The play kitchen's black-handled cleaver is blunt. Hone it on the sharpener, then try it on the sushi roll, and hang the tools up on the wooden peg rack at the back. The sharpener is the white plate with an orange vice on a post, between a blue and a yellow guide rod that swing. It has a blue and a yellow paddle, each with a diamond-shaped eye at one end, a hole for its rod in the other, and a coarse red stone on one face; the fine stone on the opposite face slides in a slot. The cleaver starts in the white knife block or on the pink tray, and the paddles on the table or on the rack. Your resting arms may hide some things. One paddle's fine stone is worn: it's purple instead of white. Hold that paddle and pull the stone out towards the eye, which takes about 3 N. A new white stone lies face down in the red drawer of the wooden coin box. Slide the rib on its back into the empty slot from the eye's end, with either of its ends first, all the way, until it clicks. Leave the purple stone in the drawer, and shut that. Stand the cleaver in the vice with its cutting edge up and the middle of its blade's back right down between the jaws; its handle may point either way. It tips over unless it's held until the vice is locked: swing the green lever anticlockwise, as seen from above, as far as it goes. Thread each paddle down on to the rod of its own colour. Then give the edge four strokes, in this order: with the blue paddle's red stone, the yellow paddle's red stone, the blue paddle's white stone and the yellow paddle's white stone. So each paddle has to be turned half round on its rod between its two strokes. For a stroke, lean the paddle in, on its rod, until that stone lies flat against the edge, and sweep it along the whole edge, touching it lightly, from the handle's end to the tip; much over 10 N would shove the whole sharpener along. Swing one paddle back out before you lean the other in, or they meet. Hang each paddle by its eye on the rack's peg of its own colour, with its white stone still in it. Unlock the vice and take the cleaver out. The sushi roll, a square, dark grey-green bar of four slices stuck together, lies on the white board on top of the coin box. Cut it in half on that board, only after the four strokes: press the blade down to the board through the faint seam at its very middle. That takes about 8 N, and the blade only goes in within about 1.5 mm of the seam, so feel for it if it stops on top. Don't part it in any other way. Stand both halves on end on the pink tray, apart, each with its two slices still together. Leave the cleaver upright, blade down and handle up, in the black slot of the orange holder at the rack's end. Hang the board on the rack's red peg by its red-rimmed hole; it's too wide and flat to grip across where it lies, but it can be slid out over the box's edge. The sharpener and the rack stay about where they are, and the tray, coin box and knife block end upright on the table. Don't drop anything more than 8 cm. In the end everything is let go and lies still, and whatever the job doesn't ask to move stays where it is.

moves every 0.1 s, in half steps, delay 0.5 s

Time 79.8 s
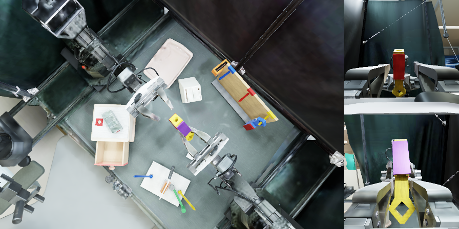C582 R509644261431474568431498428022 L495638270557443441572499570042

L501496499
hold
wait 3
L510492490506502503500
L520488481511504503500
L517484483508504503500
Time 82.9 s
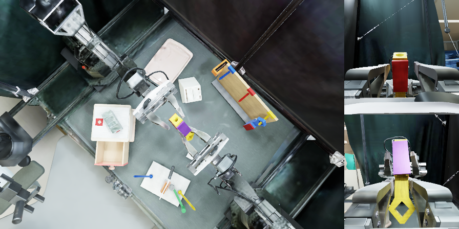C582 R509644261431474567431498428022 L502633263557448436573497568036

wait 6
R501498501499500501522
R500500500499500501522
R500500500499500501519
R496498498 L503498503
R494500494 L504498504
R494500494 L504498504
R496502496 L503498503
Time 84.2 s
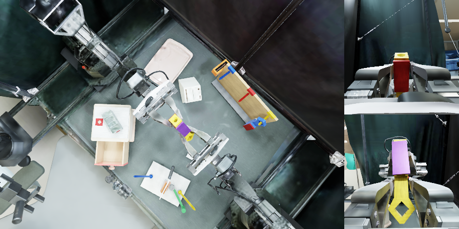C582 R509644261431474568430498428032 L502633263557449436573496568025

R496498496 L501498504
L501498504
hold
hold
R516508479 L494498508490498496490
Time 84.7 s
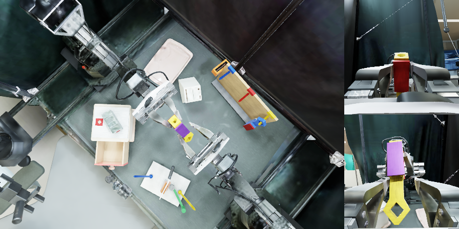C582 R509644261431474568430497429042 L502633262557449436573496568024

R536514460 L488498514480494494490
R552506465495506491500 L490504510486496497490
R561494478489514483500 L493514501
R560482493482518475500 L497516497
R555476500478520471500 L500518497
R548474496474518470500 L500518497
R546468490472514471500 L500518497
R534464481470508474500 L499516499
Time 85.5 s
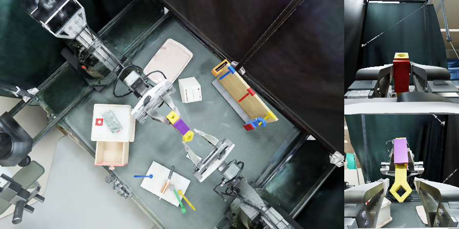C582 R514644256431477569430498429042 L501630265556440442572500570024

R526466478467504474500 L499508499
R509466483465498475500 L499506499
R496466487464494474500
R475466499464490476500
R462470512464490474500
